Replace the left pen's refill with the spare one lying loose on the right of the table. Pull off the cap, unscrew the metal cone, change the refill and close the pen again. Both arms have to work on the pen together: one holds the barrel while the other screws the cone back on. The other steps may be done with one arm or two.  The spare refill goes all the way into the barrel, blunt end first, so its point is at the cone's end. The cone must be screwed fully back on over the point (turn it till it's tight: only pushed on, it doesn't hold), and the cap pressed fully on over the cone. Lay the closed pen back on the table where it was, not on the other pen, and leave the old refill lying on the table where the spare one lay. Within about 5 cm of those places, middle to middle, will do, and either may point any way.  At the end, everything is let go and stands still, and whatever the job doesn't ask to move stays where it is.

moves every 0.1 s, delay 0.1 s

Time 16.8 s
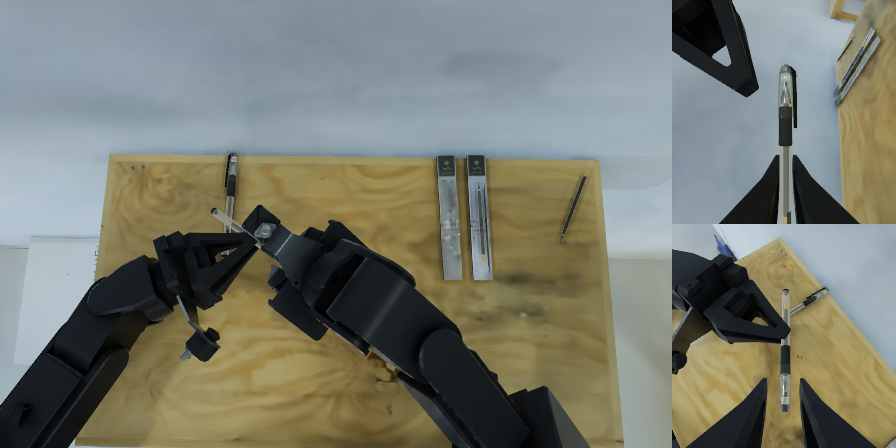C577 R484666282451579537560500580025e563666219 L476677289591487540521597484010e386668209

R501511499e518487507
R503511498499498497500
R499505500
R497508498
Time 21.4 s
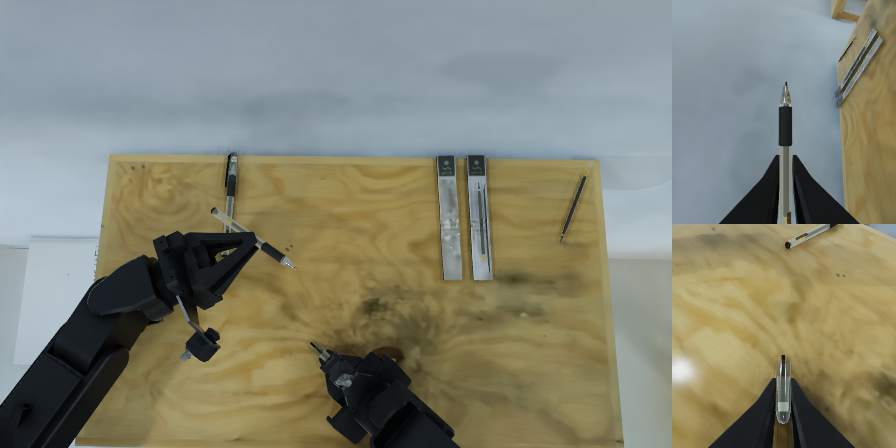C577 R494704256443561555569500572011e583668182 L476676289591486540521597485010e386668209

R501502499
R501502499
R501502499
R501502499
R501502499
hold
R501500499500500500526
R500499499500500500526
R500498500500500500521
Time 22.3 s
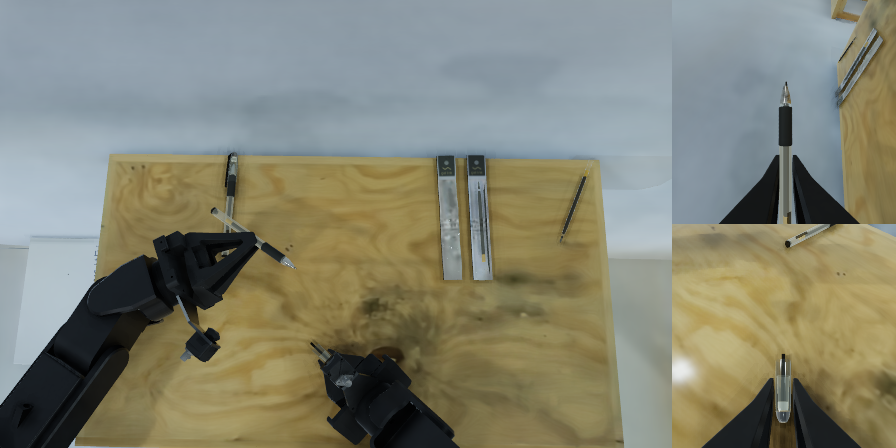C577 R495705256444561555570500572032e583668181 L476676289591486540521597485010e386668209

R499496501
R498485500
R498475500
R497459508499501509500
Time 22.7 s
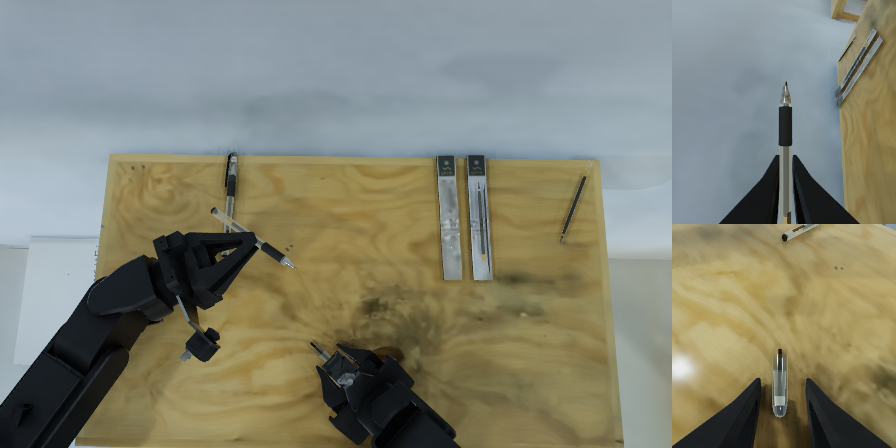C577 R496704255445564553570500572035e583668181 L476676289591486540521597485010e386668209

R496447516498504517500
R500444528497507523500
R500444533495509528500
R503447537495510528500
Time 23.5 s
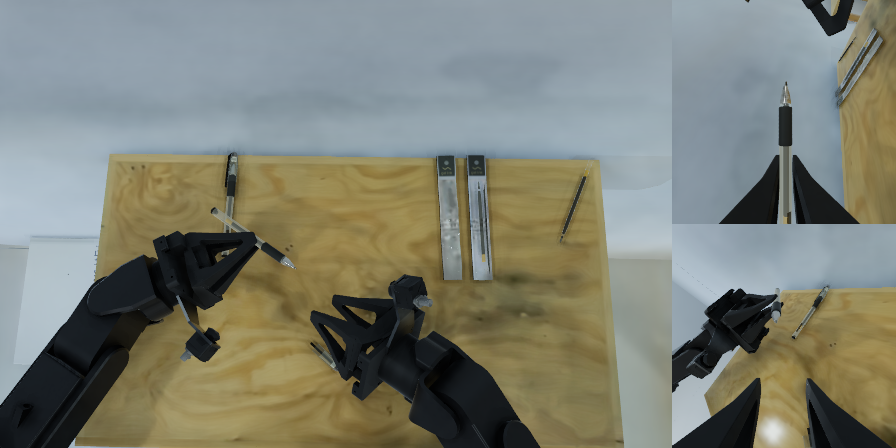C577 R493675272423530556560563549035e577672184 L476676289591486540521597485010e386668209

R479490525502501504500e474510520
R487495514e485505513
R492493506
R498490503503500501500
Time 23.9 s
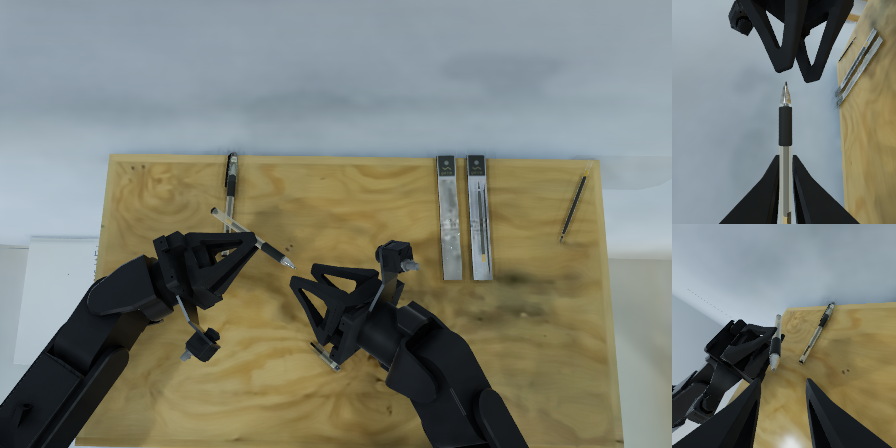C577 R489674278423528558559566547035e570675188 L476676289591486540521597485010e386668209

R499491503
R499491502
R499491502
R499491502
R499493502
R500496501
hold
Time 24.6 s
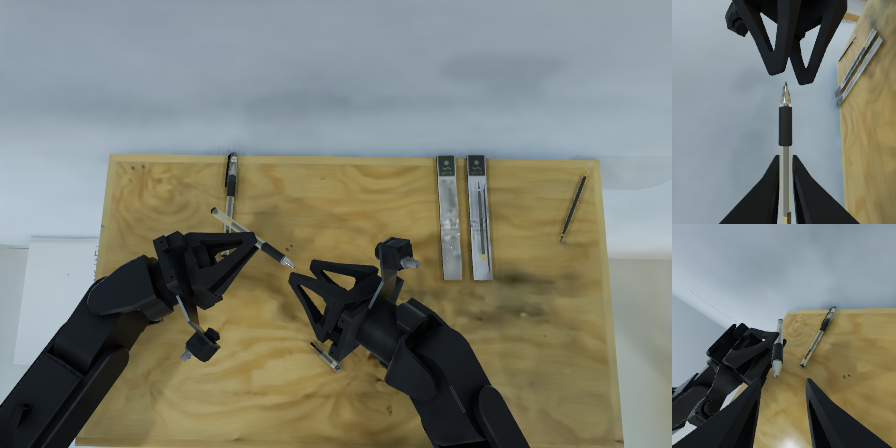C577 R489673279423526558559565548035e570675189 L476676289591486540521597485010e386668209

hold
R496499502500500500489
R493499503500500500489
R493499504500500500494
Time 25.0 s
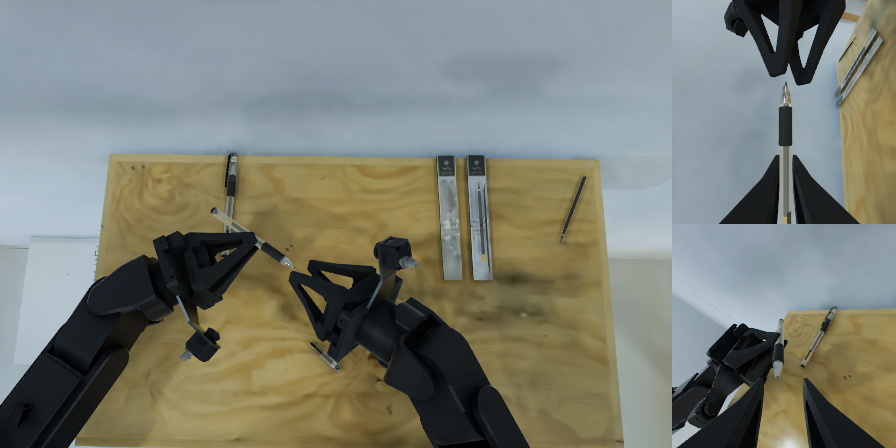C577 R488673279423527558559564549024e569675189 L476676289591486540521597485010e386668209

R491498503
R491499503
R491499504
R494501504
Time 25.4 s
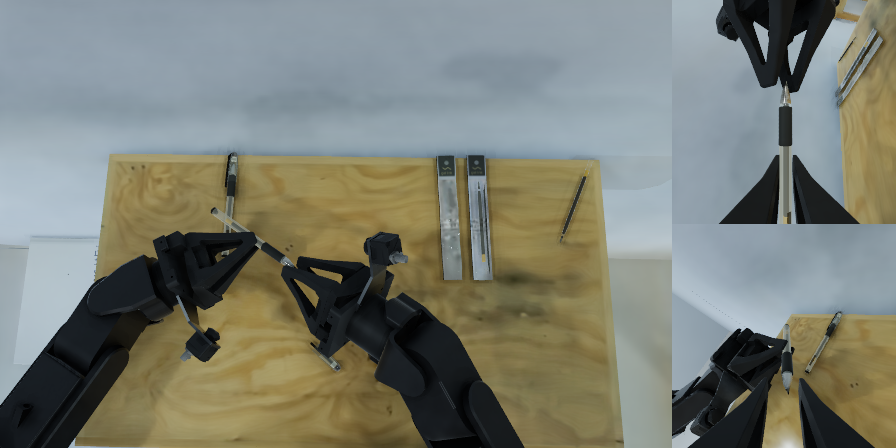C577 R485671280423526558559564549024e568675191 L476676289591486540521597485010e386668209

R496501502
R498502501
R498502500
R498502501
R498502501
R499502500
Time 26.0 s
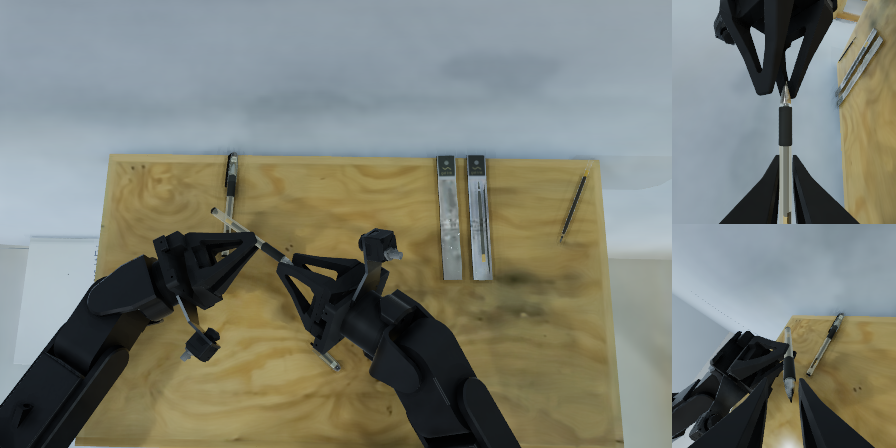C577 R484671281423526558559565549024e567676192 L476676289591486540521597485010e386668209

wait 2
R500502500
R501503501
R501503501
R501502500
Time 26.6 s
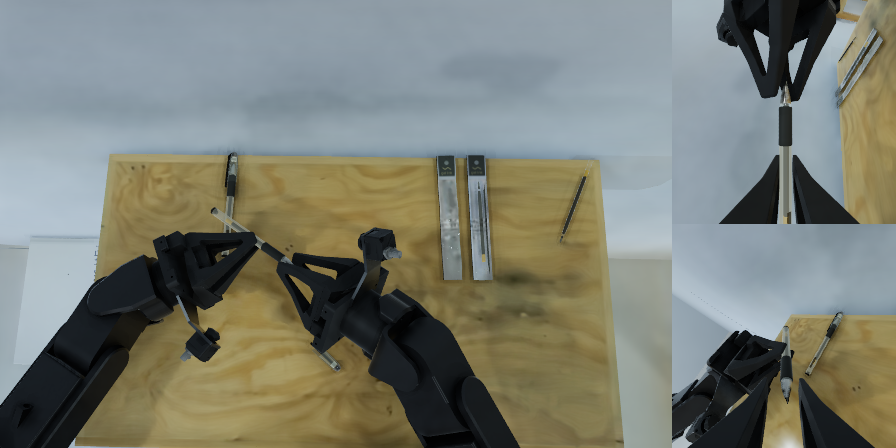C577 R484673281423526558559565548024e567676192 L476676289591486540521597485010e386668209

hold
hold
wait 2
R500500500500500500476
R500500500500500500476
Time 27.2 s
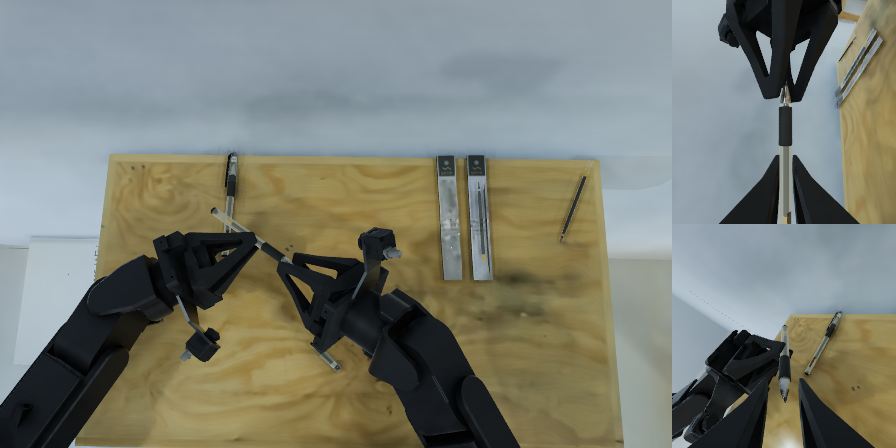C577 R484673281423526558559565549010e567676192 L476676289591486540521597485010e386668209

R500500500500500500490
R500500499500500500494
R500500499500500500494
R500499500500500500494
R500499500518494488494
R500500500536488475494
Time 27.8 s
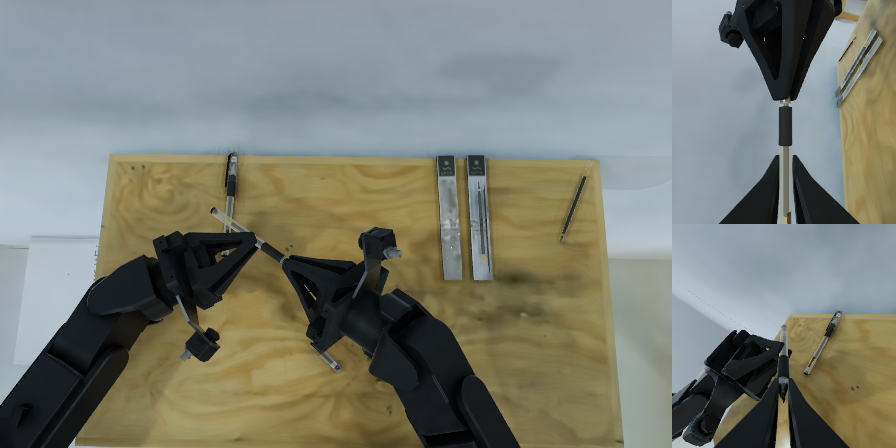C577 R484673282424525560562555556007e569674194 L475676289590486541521597485010e386668209

R501502499539485470494 L502500500
R502502500540486470494
R502502500540486470494
R502500500539486471493
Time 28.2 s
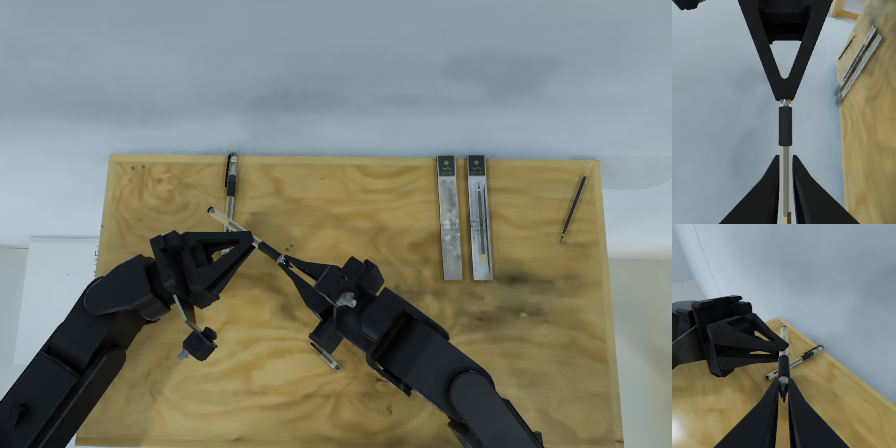C577 R483673282423525559556481581007e577667201 L475676289590487541521597485010e385668209

R502499500539487471493 L502500499
R503499499540487471493 L503499499
R506497496522492484493 L503498499
R510496493504498496493e511494495 L503498498
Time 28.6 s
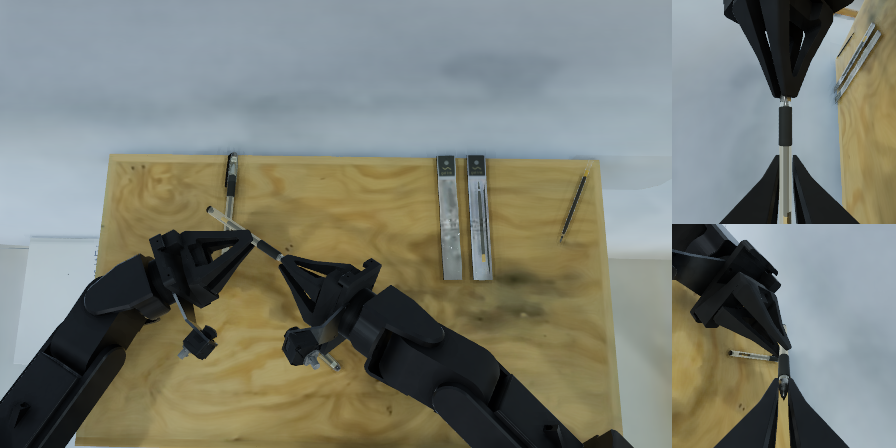C577 R484673281423526558525429566007e583660206 L475677289590487541521597485010e385668209

R515493490 L502498499
R519491487
R515494491
R508498497
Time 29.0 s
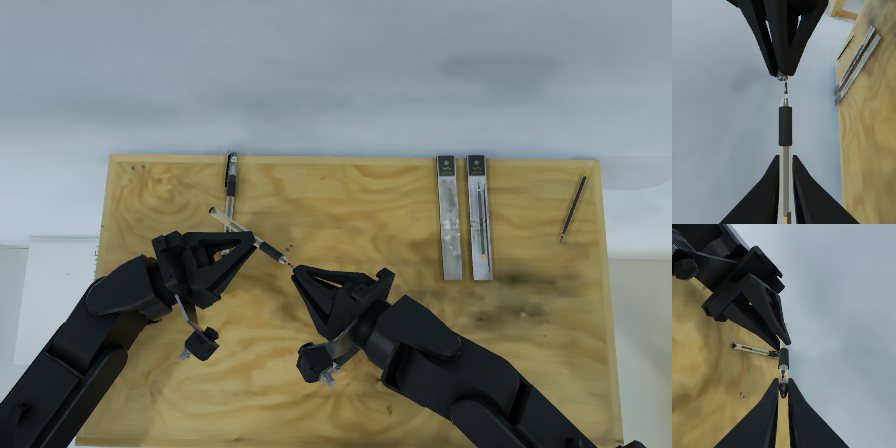C577 R489672278423527558524428565007e587658204 L475677289590487541521597485010e386668209

R502498499
R502498499
R502498499
R502498499
R502499499
hold
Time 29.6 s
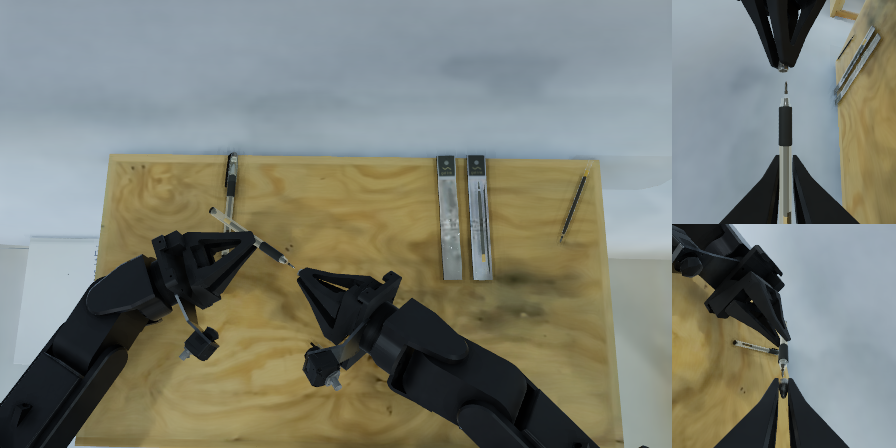C577 R489671278423526558524428565007e588657204 L475677289590487541521597485010e386668209

hold
hold
hold
hold
hold
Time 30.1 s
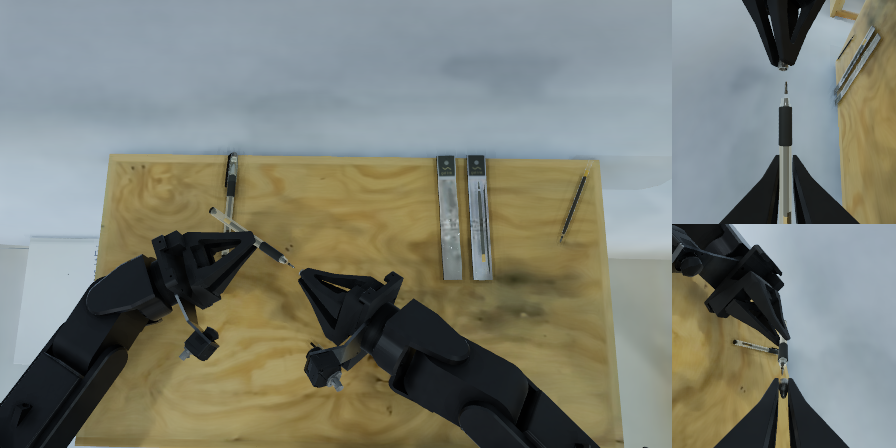C577 R489671277423526558524428565007e589656203 L475677289590487541521597485010e386668209

hold
R508500497497502498494
R517501493494503497494
R520508495487508492494
R520516501480513487494
R513514503480513488494
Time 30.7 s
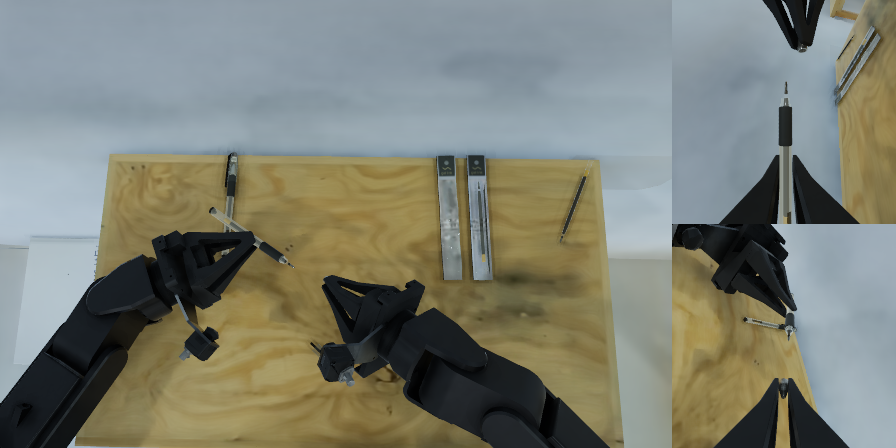C577 R498677275435548559527442577007e591655202 L475677289590487541521597485010e386668209

R513512506481513488494
R511509510481513489494
R508511510480514489494
R510514511479514488494
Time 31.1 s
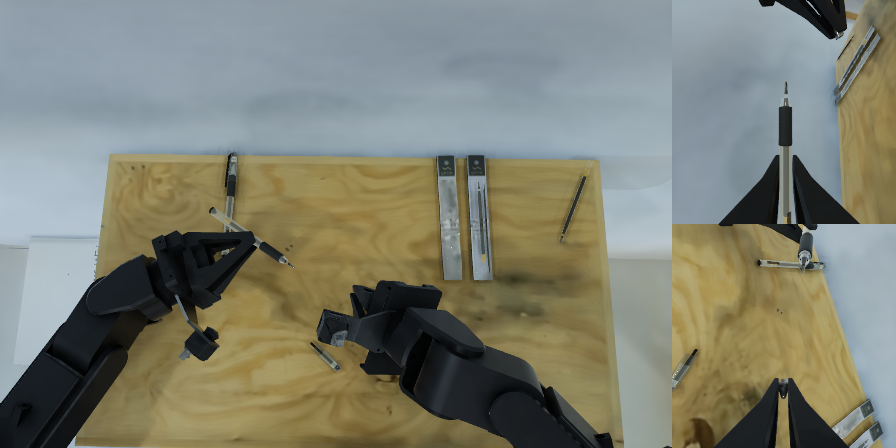C577 R506684275459576550535463586007e589654206 L475677289590487541521597485010e386668209

R512517510478514488494
R513517512479515488494
R510519509478514488494
R509520508478514488494
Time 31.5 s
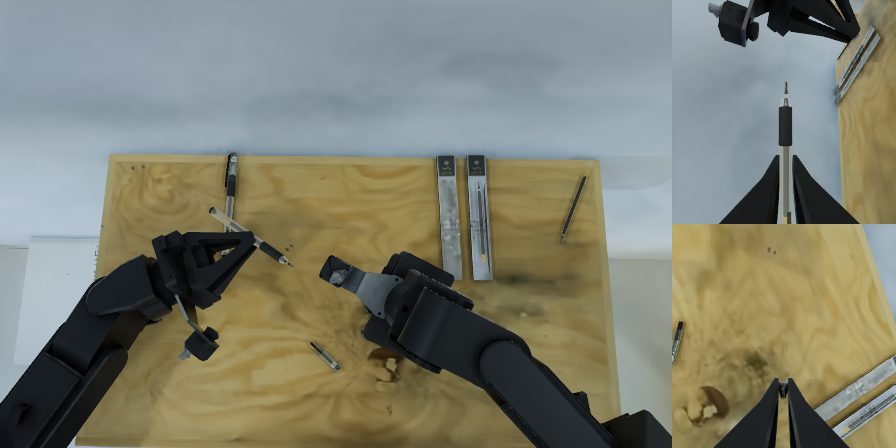C577 R514691276483595527550485585007e584653215 L475677289590487541521597485010e386668209

R510519509478515487494e492470543
R507523506482511490494e497464543
R514524508489505487494
R514526502493506493494
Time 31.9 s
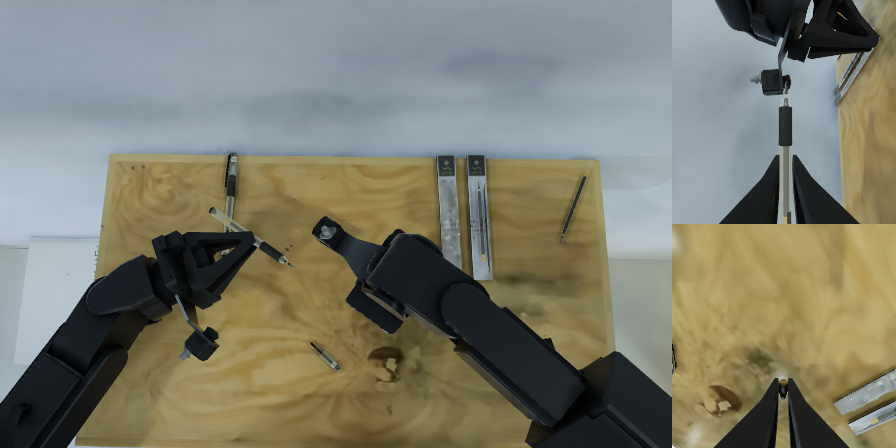C577 R515697278496600504562499578007e580647227 L475677289590487541521597485010e386668209

R504526497497502496494e497492510
R498516498e499487512
R502508500499498497494
R506503507
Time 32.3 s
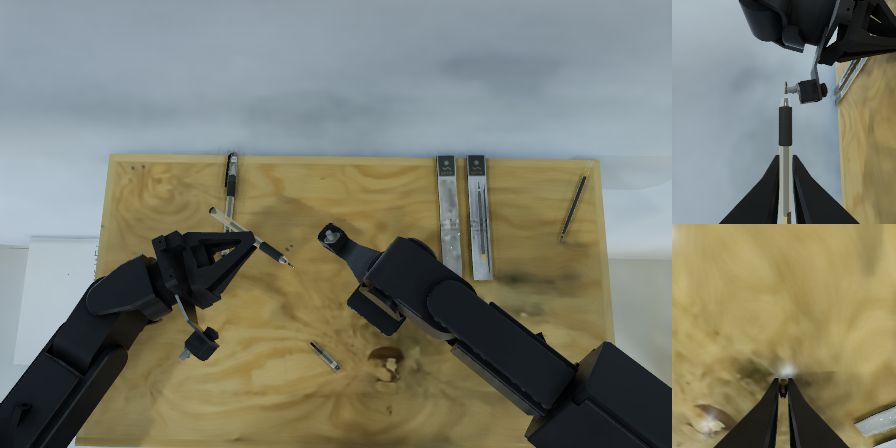C577 R515705276498600500563501577007e580645229 L475677289590487541521597485010e386668209

R505506504
R504505503e501483512
R504507502e501480514
R500500500500500500494
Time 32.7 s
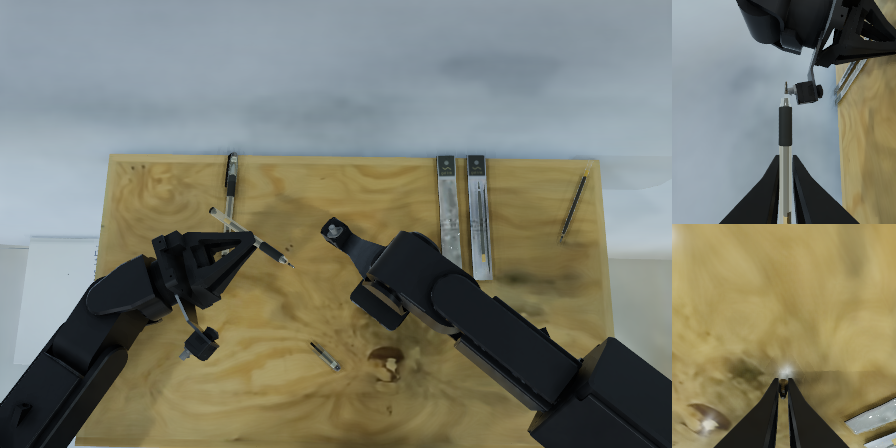C577 R514705277494600501565503576007e580643231 L475677289590487541521597485010e386668209

R500500500500500500493
R497502500500503503493
R498503499
hold
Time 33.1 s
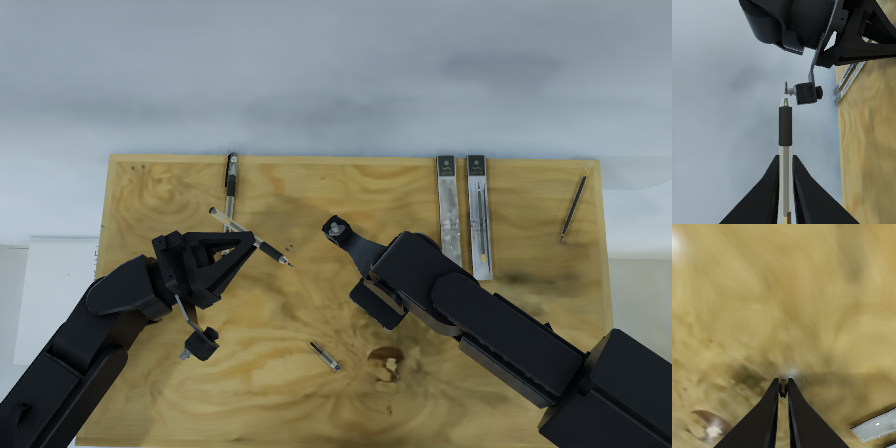C577 R515705277494600501566503575007e581639233 L475677289590487541521597485010e386668209

R500502501500499498493
R500504501500499497493
R498504501500498496494
R499505501500498495494e493487514
R498505501500498496494e494487514
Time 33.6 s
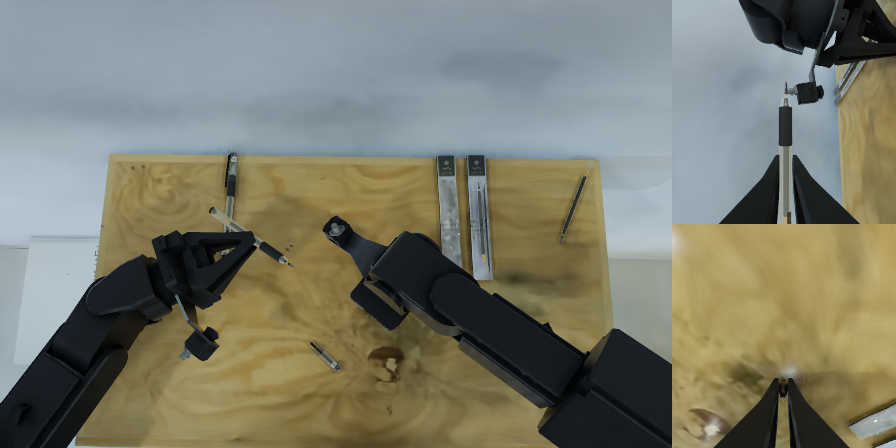C577 R515705277497600501566501575007e581638233 L475677289590487541521597485010e386668209

R500506499499497497494
R500504499
R500504500
R500504500
R500504500
R500504500
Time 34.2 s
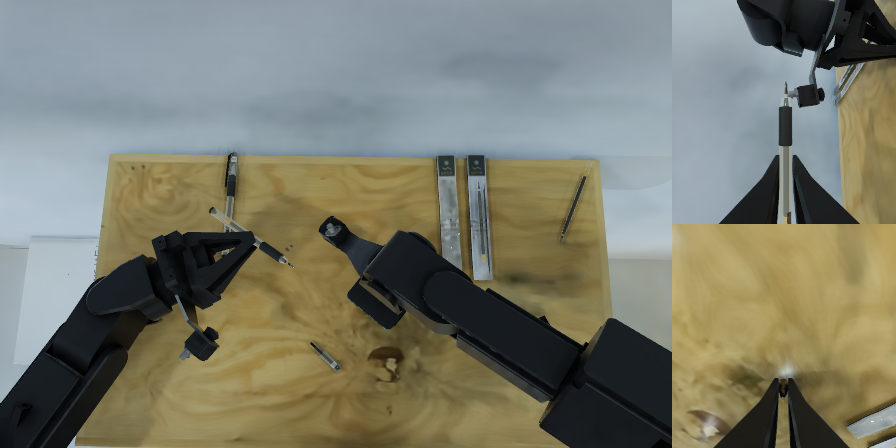C577 R515705277499600501564500577007e580636236 L475677289590487541521597485010e386668209

R500504500
R501504500
R501504500
R501504500
R500504500
R501504500
R501502500500500499532
R501500500500500499532
R500499499500500499524
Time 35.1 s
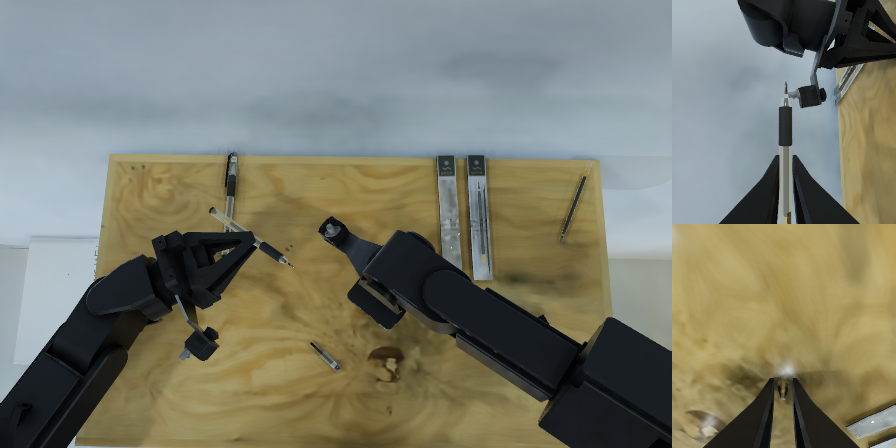C577 R516706277500600500564500577033e580635236 L475677289590487541521597485010e386668209

R498497501501500500505e499493505
R497487500e501486507
R498479498
R494465500
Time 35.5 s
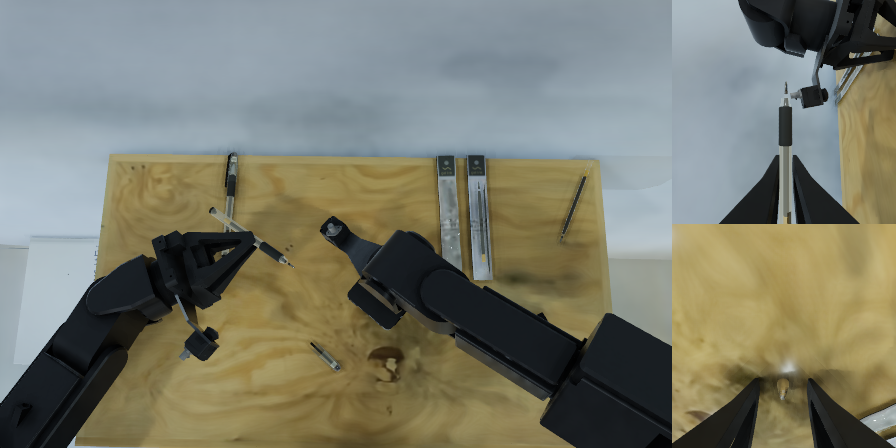C577 R515704276501600499565501576037e580632238 L475677289590487541521597485010e386668209

R491455502503498503500
R480445501505498506500e505468512
R470437499507497508500e500464516
R466432497509494506500
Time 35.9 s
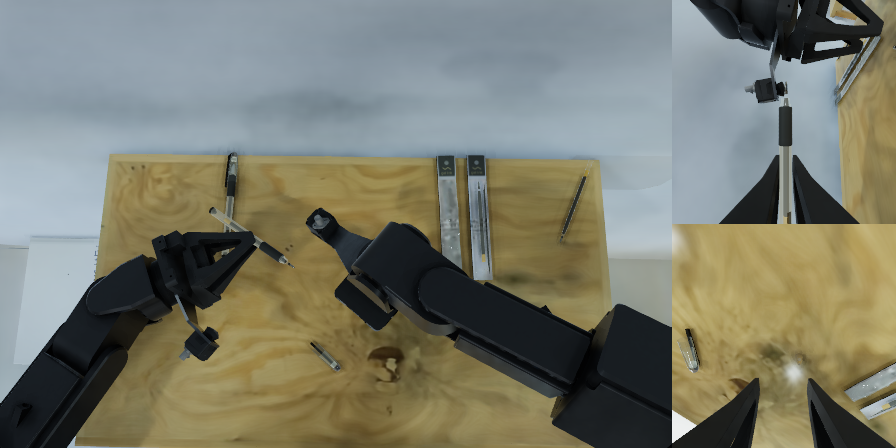C577 R509686277496600503565501576037e580626241 L475677289590487541521597485010e386668209

R462437490507494508500
R457452497506494508500
R452465503506494507500e473476523
R460487509503497505500e471478522
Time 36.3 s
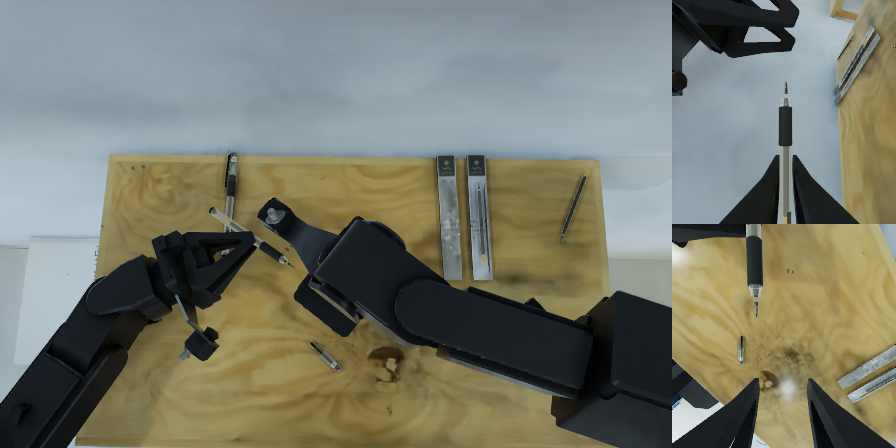C577 R494669276486599508562502579037e576618247 L475677289590487541521597485010e386668209

R476504514503498499500
R489512511
R494509505
R497502501e496487504
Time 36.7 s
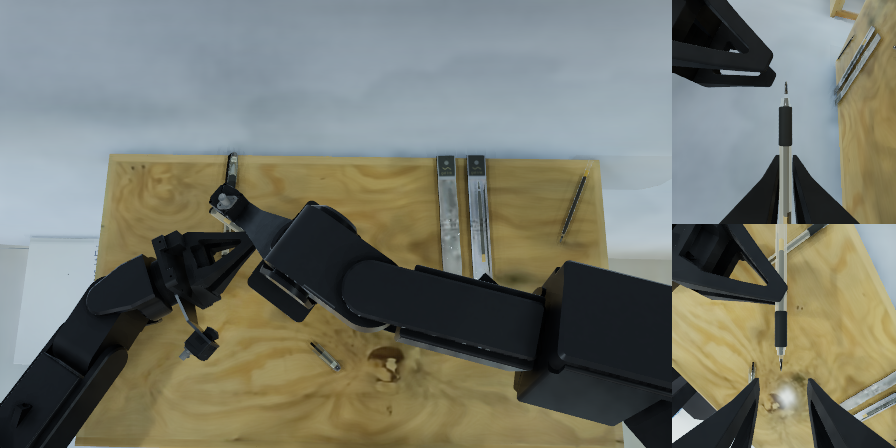C577 R488670280486599510561500579037e569613252 L475677289590487541521597485010e386668209

R497500500e497487504
R500496502
R497493504
R497494502
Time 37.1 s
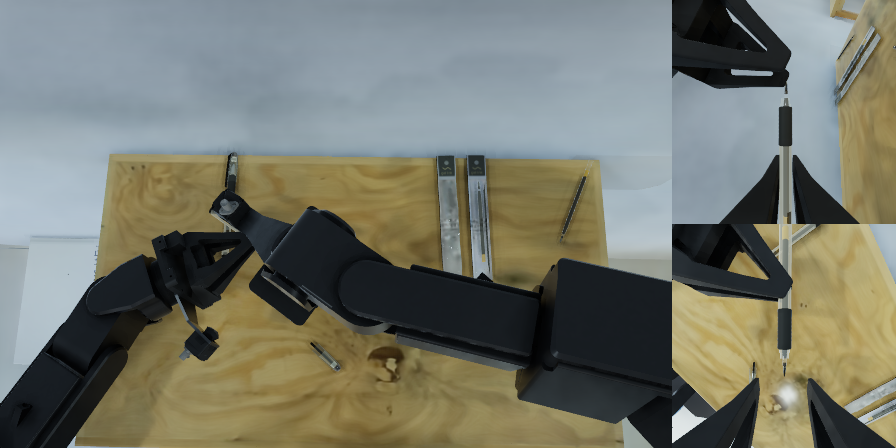C577 R488672279487599510560500580037e568612253 L475677289590487541521597485010e386668209

R497495501
R497496501
R498497500
hold
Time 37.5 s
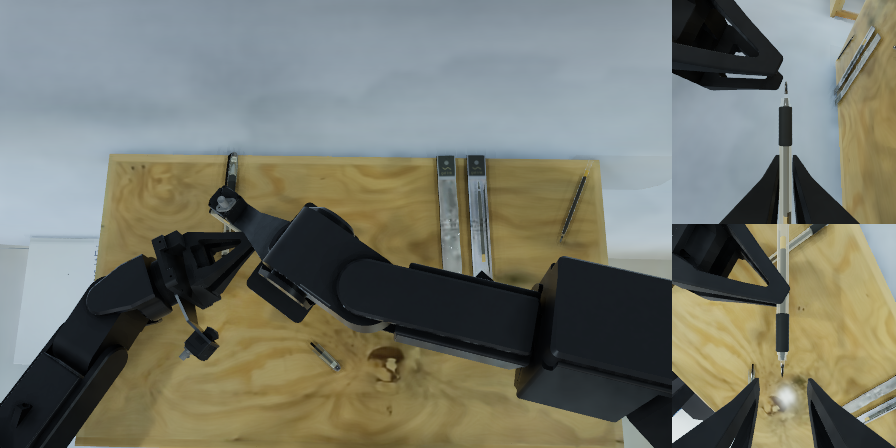C577 R488671279486599510560500580037e568611253 L475677289590487541521597485010e386668209

hold
hold
R498503501500500500487
R497506502500499500487
R497507501499499500493
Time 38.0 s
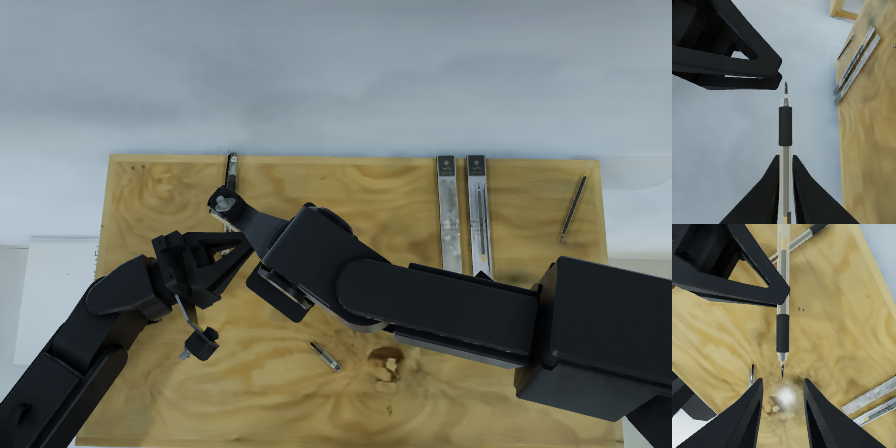C577 R487671279486598511559500580024e568611253 L475677289590487541521597485010e386668209

R499510501e494491504
R499511501e494489504
R501510502
R500507501
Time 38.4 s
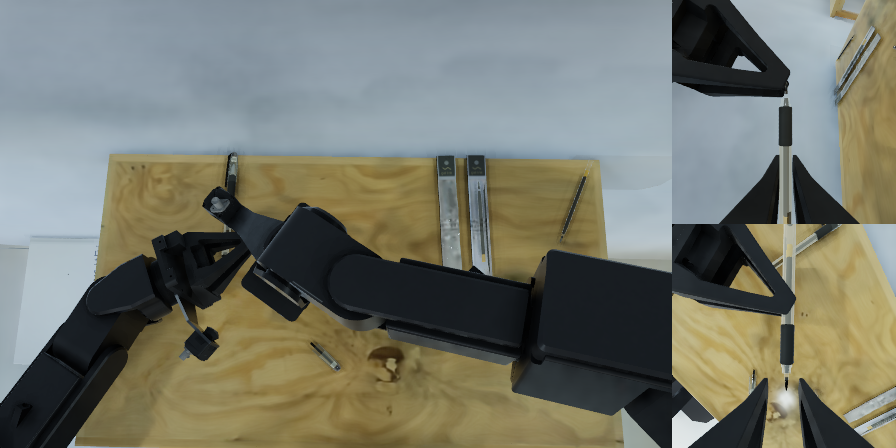C577 R485673280485598510559500581024e566609254 L475677289590487541521597485010e386668209

R501506500
R502505499
R502505499
R502505499
R502505499
R501504499
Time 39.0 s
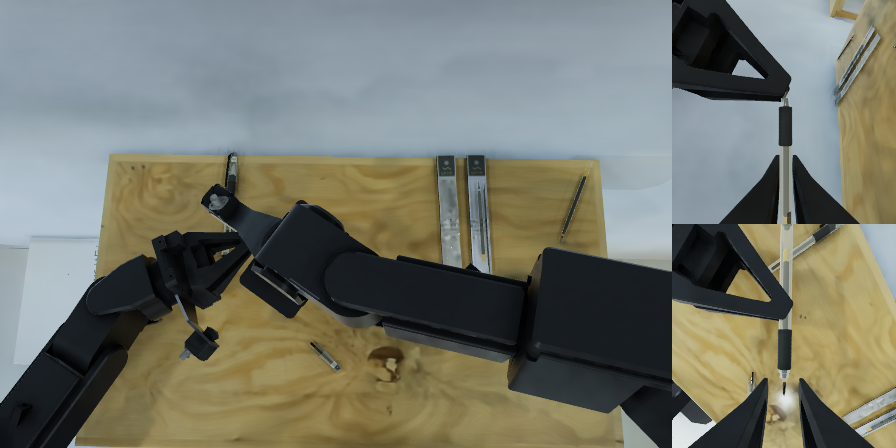C577 R486674281486598510560500580024e565609255 L475677289590487541521597485010e386668209

R501503499
hold
hold
R500500500500500500476
R500500500500500500476
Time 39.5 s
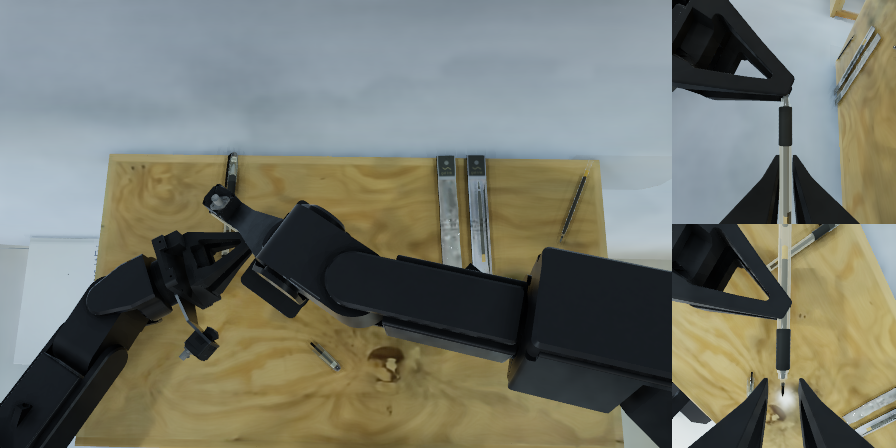C577 R486674281486598510560500580010e565609255 L475677289590487541521597485010e386668209

R500500500500500500490
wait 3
R508498494
R516495489
R525492482
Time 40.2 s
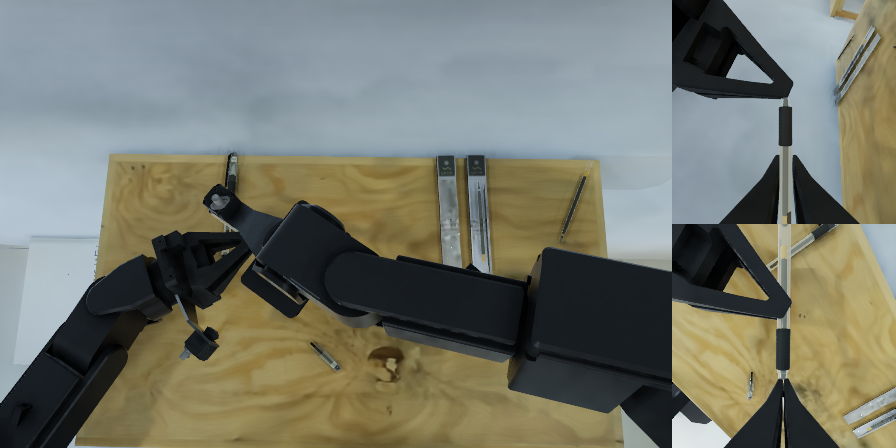C577 R487674280486598510560500580001e568608253 L476677289591487540521597485010e386668209

R533490477
R528491479e529485487
R526491481e526483488
R526490482
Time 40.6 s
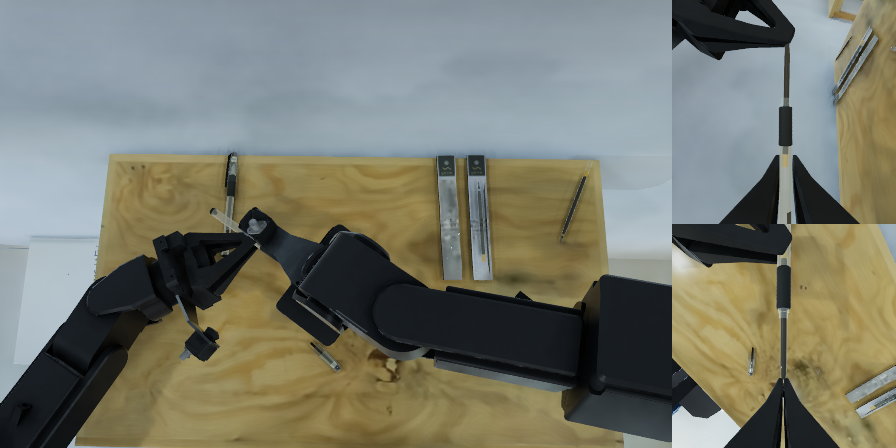C577 R496671273486598511560500580001e577606249 L476677289591488540520597484010e386668209

R525491482
R519493486
R515493488
R513494490
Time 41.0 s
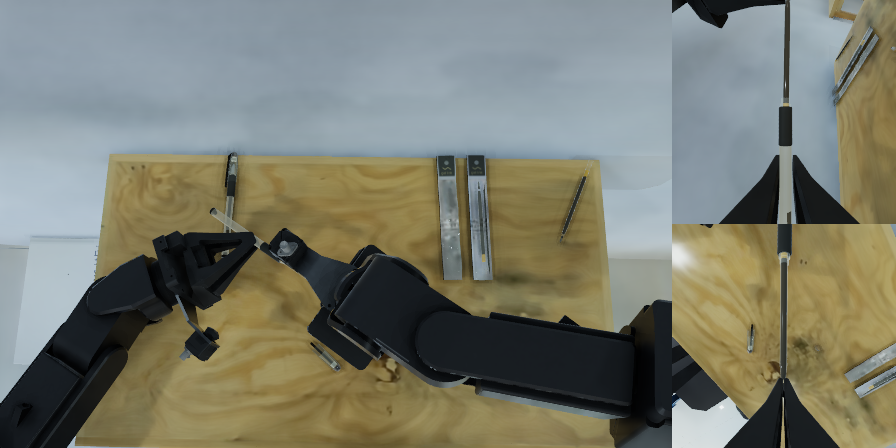C577 R503669267486598510560500580001e583602245 L476677289591488540520597484010e386668209

R512494491e511487493
R511494493e509486494
R511494494
R510496493
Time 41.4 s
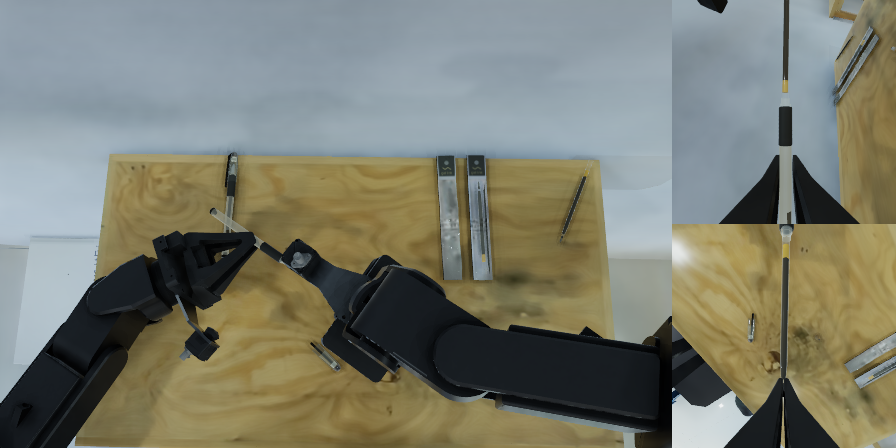C577 R506668265486599510559500580001e586600243 L476677289591488540520597484010e386668209

R510496493
R510495494
R508496496
R505496498
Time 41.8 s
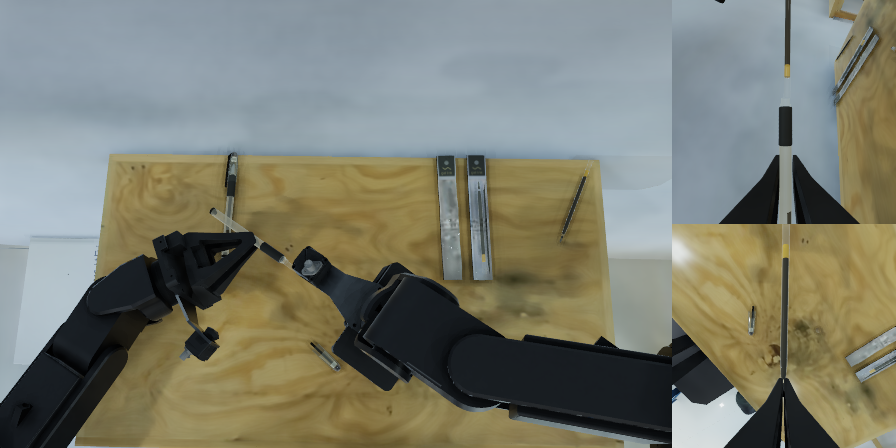C577 R508668263486599510560500580001e587599242 L476677289591488540520597484010e386668209

R503497498
R503497498
R503497498
R503497498
R503498499
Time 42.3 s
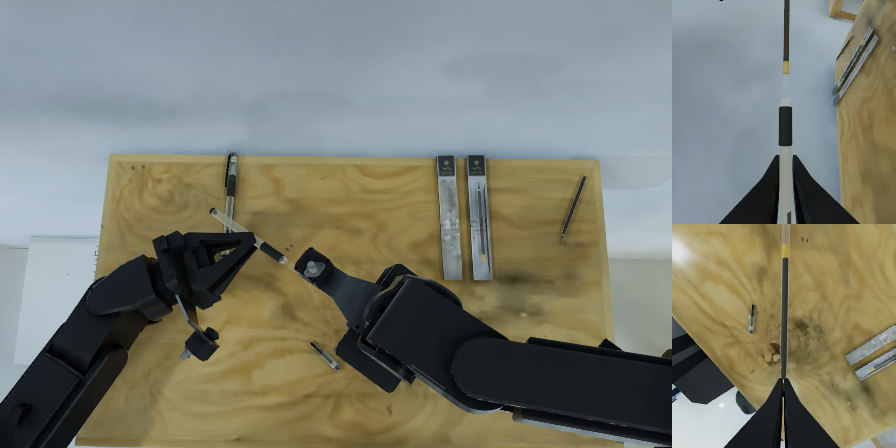C577 R509667263486598510560500580001e588599241 L476677289591488540520597484010e386668209

R502499500
hold
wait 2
R509503505501507502500
R517507510502514503500
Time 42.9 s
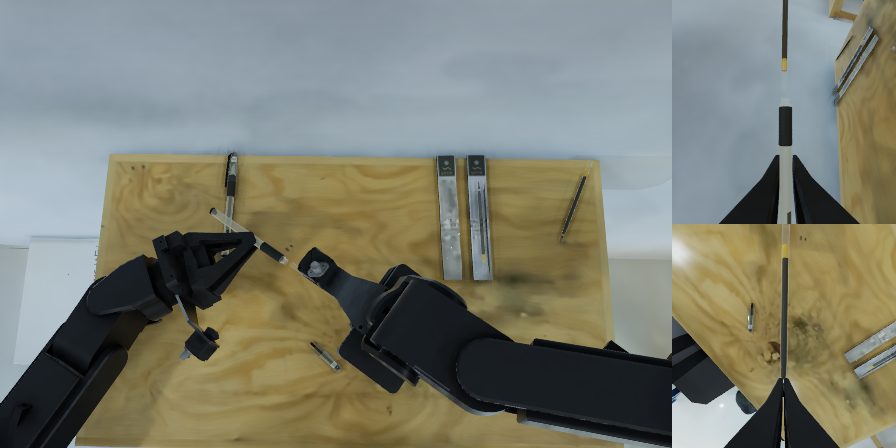C577 R510667264485598512562500579001e590599239 L476677289591488540520597484010e386668209

R530512515502522504500
R533517516501526506500
R536518519501529506500
R537518521502529506500
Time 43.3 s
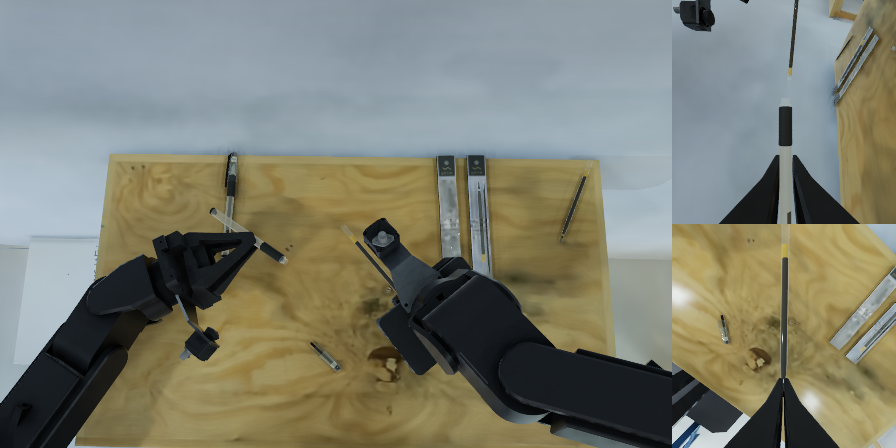C577 R522671270484596521585503553001e597603232 L476677289591488540520597484010e386668209

R538519523502529506500
R541520523502530505500
R541522524502530505500e511528479
R541523524502530505500e508530480
